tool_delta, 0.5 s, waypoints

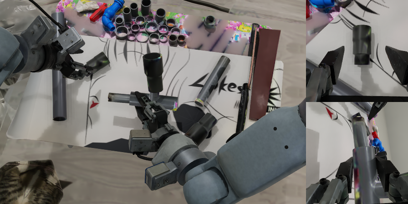R -36 965 344, -48 42 77, 7 -86 51, 33. L -160 973 449, 45 83 32, 59 0 -81, 58. Camera 1043, 0 94 33, 100 0 0

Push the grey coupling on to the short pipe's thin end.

R498501500500500500467 L500498558500500500500
